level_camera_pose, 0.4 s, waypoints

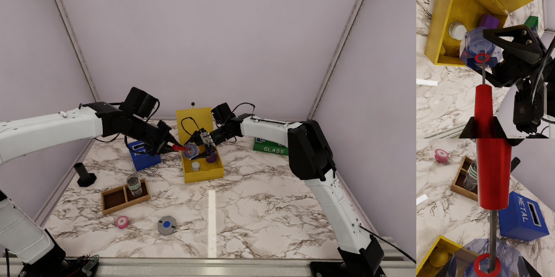R -57 520 537, -87 43 -24, -45 -50 74, 61. L -93 440 474, 65 70 29, 53 -69 50, 18. Camera 643, 1 65 76, 100 -2 0
R486630384413543476455450574061 L477610369565570529553431550018

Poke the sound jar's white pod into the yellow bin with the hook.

R486629384413542475455450574020 L477610369565570529553431550000
